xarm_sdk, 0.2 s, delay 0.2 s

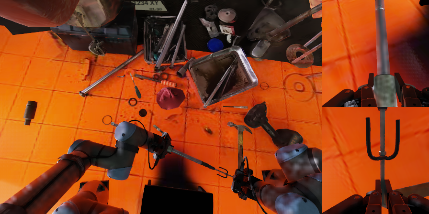R 55 -226 66, -2 -4 -100, 90 -43 0, 7. L 207 85 40, -30 -61 -73, -90 44 0, 31. Camera 263 151 755, 23 -4 -97, -5 -100 3
right.set_servo_cartesian([55.0, -225.6, 65.9, 179.8, 2.6, 64.3])
right.set_gripper_position(71)
left.set_servo_cartesian([206.6, 84.8, 40.3, -179.7, -42.9, -116.4])
left.set_gripper_position(298)

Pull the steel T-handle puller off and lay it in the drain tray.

right.set_servo_cartesian([51.0, -235.9, 76.9, 179.8, 2.8, 64.3])
right.set_gripper_position(1)
left.set_servo_cartesian([206.5, 84.6, 40.4, -179.7, -42.9, -116.4])
left.set_gripper_position(0)
